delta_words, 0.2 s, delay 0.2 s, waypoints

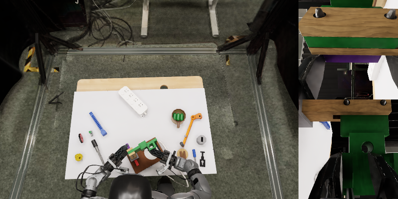R -2 1053 165, -92 -3 39, 2 -100 -2, 31. L -115 1038 175, 68 2 74, 1 100 -3, 75. Camera 1196, -1 92 38, 100 1 0

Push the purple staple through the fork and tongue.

R down 6 near 4 tipnear 1 ccw 1 tipright 2 open 1 L right 2 near 2 tipaway 1 tipright 1 close 2
